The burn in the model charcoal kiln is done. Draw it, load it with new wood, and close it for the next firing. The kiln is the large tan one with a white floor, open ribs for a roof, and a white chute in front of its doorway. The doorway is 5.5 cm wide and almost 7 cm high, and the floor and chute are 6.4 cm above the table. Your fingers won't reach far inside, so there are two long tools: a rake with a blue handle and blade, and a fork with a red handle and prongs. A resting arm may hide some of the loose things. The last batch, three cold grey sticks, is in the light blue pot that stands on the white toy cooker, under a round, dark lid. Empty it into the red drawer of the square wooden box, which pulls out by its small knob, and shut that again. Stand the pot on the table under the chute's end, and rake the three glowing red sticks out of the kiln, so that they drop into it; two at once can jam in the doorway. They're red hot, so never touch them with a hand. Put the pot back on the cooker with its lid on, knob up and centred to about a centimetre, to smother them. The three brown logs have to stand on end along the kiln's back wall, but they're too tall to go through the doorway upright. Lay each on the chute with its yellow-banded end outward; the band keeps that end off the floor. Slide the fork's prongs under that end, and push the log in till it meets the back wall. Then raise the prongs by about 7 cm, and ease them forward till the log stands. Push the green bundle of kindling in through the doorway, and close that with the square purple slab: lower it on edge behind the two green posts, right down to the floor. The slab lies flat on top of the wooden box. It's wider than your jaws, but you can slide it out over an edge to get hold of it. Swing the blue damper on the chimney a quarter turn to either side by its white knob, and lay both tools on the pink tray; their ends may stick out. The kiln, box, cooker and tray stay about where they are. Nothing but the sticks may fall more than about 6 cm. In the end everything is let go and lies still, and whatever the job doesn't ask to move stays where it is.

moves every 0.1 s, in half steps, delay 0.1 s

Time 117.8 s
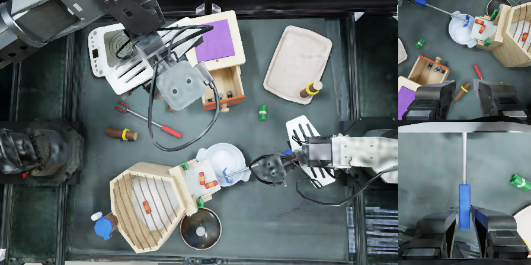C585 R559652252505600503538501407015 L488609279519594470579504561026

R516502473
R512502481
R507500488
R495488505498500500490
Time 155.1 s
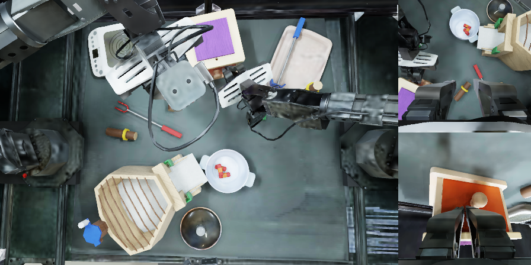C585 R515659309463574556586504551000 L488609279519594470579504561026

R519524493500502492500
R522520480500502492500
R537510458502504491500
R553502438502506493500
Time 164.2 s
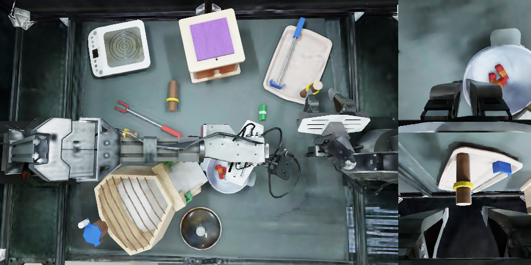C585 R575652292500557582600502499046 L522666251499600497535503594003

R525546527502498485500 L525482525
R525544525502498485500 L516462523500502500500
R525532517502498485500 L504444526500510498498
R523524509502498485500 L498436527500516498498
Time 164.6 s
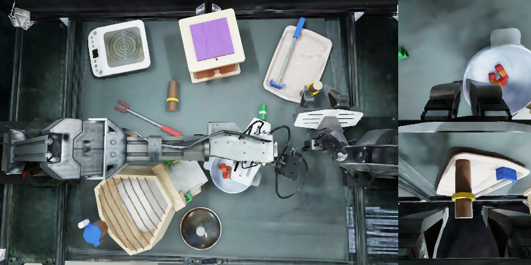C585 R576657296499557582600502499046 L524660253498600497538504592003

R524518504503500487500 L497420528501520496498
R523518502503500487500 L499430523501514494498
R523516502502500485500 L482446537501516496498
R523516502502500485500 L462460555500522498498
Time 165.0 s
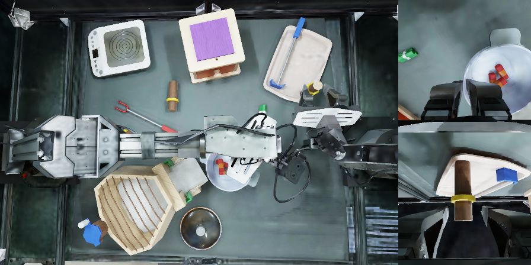C585 R575657296499557582600502499046 L523651255498600497548503588003

R525516502502498485500 L452468565500524498498
R523514502503498487460 L448480575500522498498
R526514504502500485460 L444492574500522500498
R523514502502500485468 L442496572500522500498
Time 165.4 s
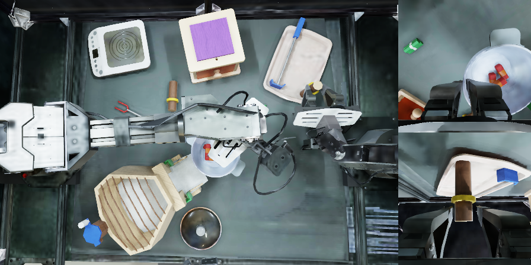C585 R575658296500557582600502499029 L515646264499600497562503578003

R526514504503500487476 L462500553500514500498
R517502502501498489476 L460502553500512500498
R513488503502498491476 L452504557500518500498
R509478502502498491490 L442504566500520500498
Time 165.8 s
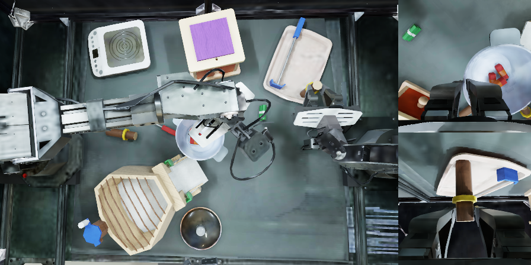C585 R576657296499557582600502499025 L507645272499600498571502570003

R509488502502500491490 L460504553500512500498
R501486487497504495490 L458506554500512500498
R493484473491508498490 L452506557500518502498
R487478462488512501490 L444504565500520500498
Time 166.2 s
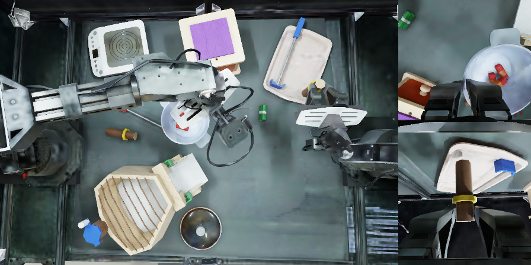C585 R575652295500558581600504497025 L499644280499600498579501561003

R491488471491506498490 L460506553500510500498
R490492469489508499490 L458508554499510502498
R486494460486512501490 L452510555499516502498
R482492451484516502490 L442510566499520502498
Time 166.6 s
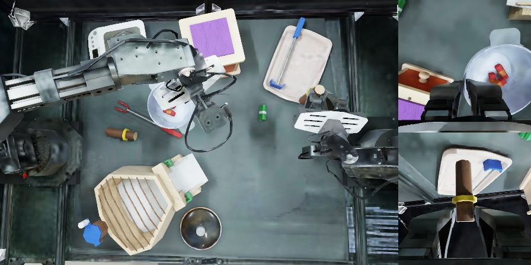C585 R572648289502565576599510490025 L492644289500600499585501552003

R489498464489510499490 L456508554499512502498
R489496466489510499490 L456512554499512502498
R486496458486512501490 L449514554499518504498
R480492451484514504490 L442512564499520502498
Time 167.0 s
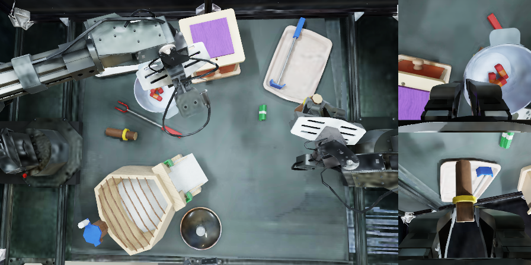C585 R568645282504572569597514480025 L484643297500600499591501542003

R487498464489508499490 L454512555499510502498
R487500464489510499490 L455516552499512502498
R486500458486514501490 L449518554499518504498
R479498449484516504490 L440520564499520504498
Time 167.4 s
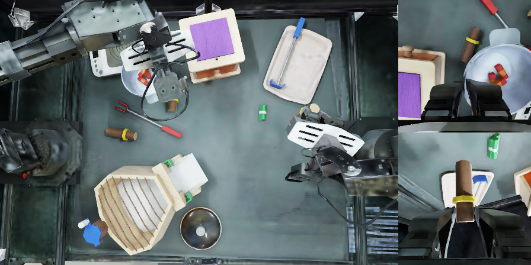C585 R564642274504579561594518470025 L475643307500600500596500529003

R487504464489510499490 L453516551497510505498
R487508462489510499490 L455520550497510503498
R483510457487512499490 L451524553497518503498
R479510448484514502490 L439526562497520503498
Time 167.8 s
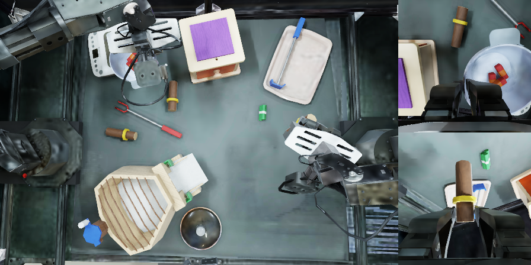C585 R561640268504584554590519462025 L469644315499600500598501520003

R487512462489510499490 L450522549497510503498
R483514457487512499490 L452524549497510505498
R478516446484516502490 L448528550497518505498
R476516446484514502490 L448528550497516505498
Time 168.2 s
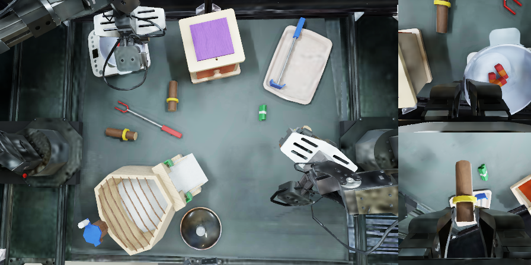C585 R558639261504589545586520453025 L461645323499600501600501508003

R474518438483516504490 L455536542497508503498
R470518429479520505490 L468546529495506503498
R478520444484516502490 L481544515495504503498
R475520442483516504490 L487536507493500506498
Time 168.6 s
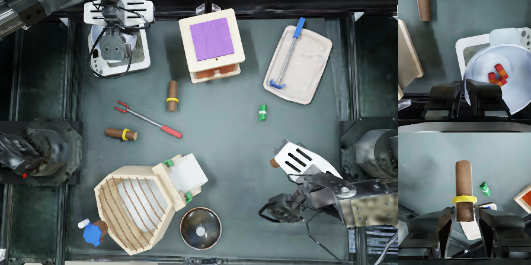C585 R552639249501595531578519440025 L455648330500600502600500501003

R471520433479520505490 L491530504493498506498
R476520444484514504490 L490528502493498506498
R475520440483514504490 L491526504495498505498
R469520432479518507490 L491526504495498505498
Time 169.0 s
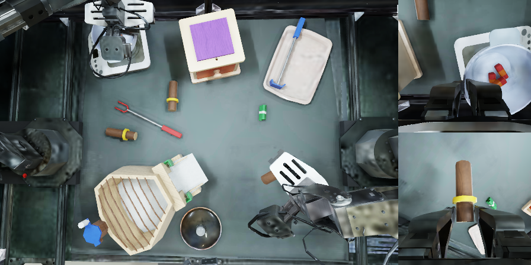C585 R548639241498598521570517431025 L455649330499600502600501501003

R475520442484514504490 L493526504495498503498
R475520440483514504490 L492526502495498503498
R471522431479518505490 L492526502493498504498
R476522444483516504490 L490524502493498506498
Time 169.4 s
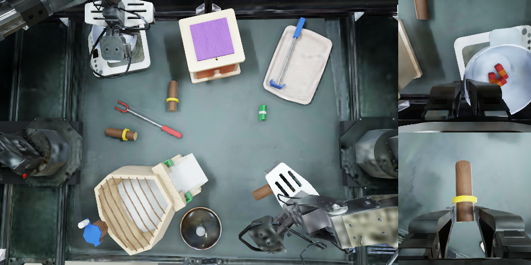C585 R543638231492599509561512422025 L455649330499600502600501501003

R474520438483516504490 L491524504495498505498
R471520431479520507490 L493524504495498503498
R475522442484514504490 L493524504495498503498
R474520438483514504490 L493524504495498503498
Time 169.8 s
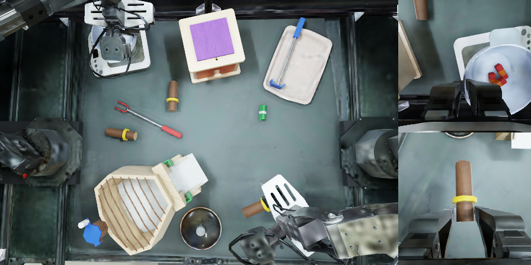C585 R538638221485599498551506414025 L455649330499600502600501500003

R471520431479518507490 L491524504495498505498
R475520442483514506490 L491524504495498505498
R474518438483516506490 L490524502495498503498
R469516432479520507490 L493524504495498503498
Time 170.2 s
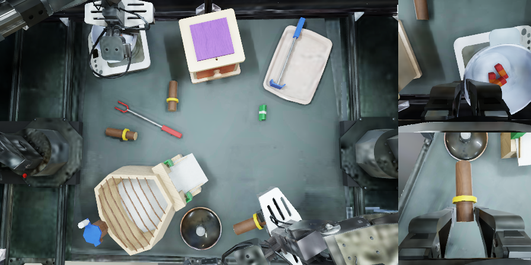C585 R533638212477597488542498409025 L455649330499600502600501500003

R475518442484514504490 L493524504495498503498
R474516438483514506490 L490524502493498506498
R472516435481518507490 L490524502493498506498
R475516442483514506490 L493524504495498503498
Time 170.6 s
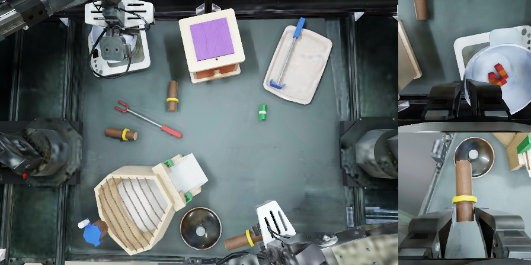C585 R528636202469593479532490406025 L455649330499600502600501500003

R479516448485512506490 L493524504495498503498
R480518453486512503490 L493524504495498503498
R483518455488510503490 L493524504495498503498
R486520460492508502490 L493524504495498503498
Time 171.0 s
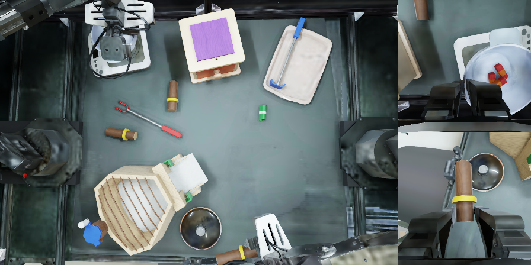C585 R524635193461588472524480405025 L455649330499600502600501500003

R487520466494506501490 L493524504495498503498
R491522471496504501490 L490524502493498506498
R492522475496504499490 L490524502493498506498
R490522478496504501490 L493524504495498503498
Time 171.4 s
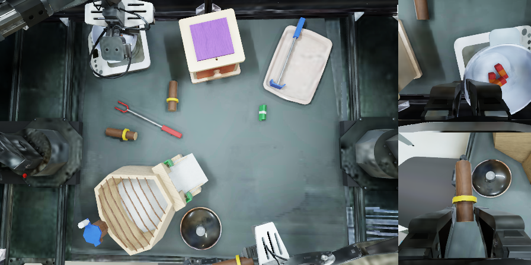C585 R522634189457585469521476405025 L455649330499600502600501500003

R492524477498504499490 L493524504495498503498
R494522477498504499490 L493524504495498503498
R495522481 L493524504495498503498
R499524486 L493524504495498503498
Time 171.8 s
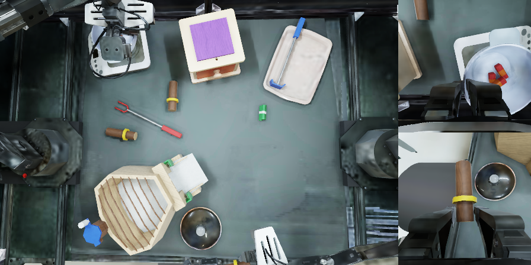C585 R521634187455584468518473405025 L455649330499600502600501500003

R500524490 L493524504495498503498
R500524492 L490524502493498506498
R500524492 L490524502493498506498
R500524492 L493524504495498503498
R502526493 L493522506495498503498
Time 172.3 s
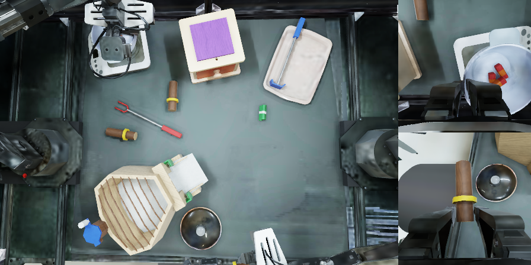C585 R520634187455583468518473405025 L455649330499600502600501500003

R502526493 L493524504495498503498
R502526493 L493524504495498503498
R502526493 L493524504495498503498
R502526493 L493524504495498503498
R502520493 L490524502493498506498
R501514498 L490524502493498506498
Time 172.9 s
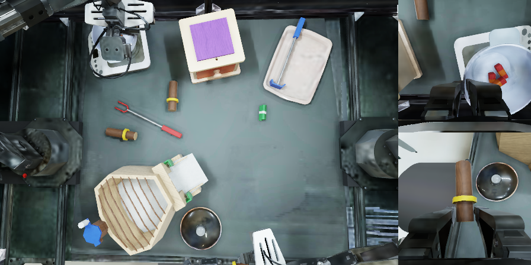C585 R520635186456584468518473405025 L455649330499600502600501500003

R501506498 L493524504495498503498
R500506500 L493524504495498503498
R500506500 L493524504495498503498
R500506500 L493524504495498503498
R500504500 L493524504495498503498
R500504500 L493524504495498503498
L490524502493498506498
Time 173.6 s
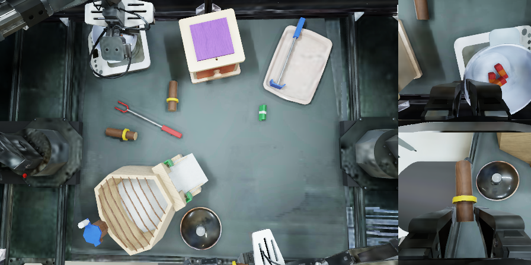C585 R520637186457584468518474405025 L455649330499600502600501500003

L490524502493498506498
L493522504495498503498
L493522506495498503498
L493524504495498503498
L493518504495498503498
L493514504495498503498
L493508504495498503498
